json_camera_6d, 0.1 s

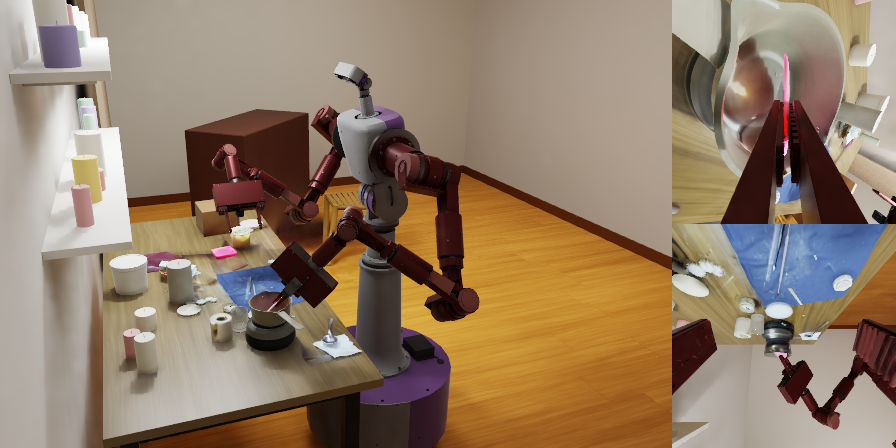R -296 9 1956, 25 89 -39, 94 -12 32, 92. L -155 206 1609, -62 64 46, -72 -69 -1, 3. Base. Head 0 57. Camera 873, 0 -94 -34
{"right": {"position": [-0.296, 0.009, 1.956], "rotation": [-0.241, 0.447, 0.861, 0.938, -0.121, 0.325], "gripper": 0.092}, "left": {"position": [-0.155, 0.206, 1.609], "rotation": [-0.311, 0.334, -0.890, -0.720, -0.694, -0.009], "gripper": 0.003}, "base": [0.000, 0.000, 0.000], "head": [-0.001, 1.000]}

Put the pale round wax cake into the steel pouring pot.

{"right": {"position": [-0.296, 0.009, 1.957], "rotation": [-0.241, 0.448, 0.861, 0.938, -0.119, 0.325], "gripper": 0.092}, "left": {"position": [-0.155, 0.206, 1.609], "rotation": [-0.311, 0.334, -0.890, -0.720, -0.694, -0.009], "gripper": 0.020}, "base": [0.000, 0.000, 0.000], "head": [0.000, 0.999]}
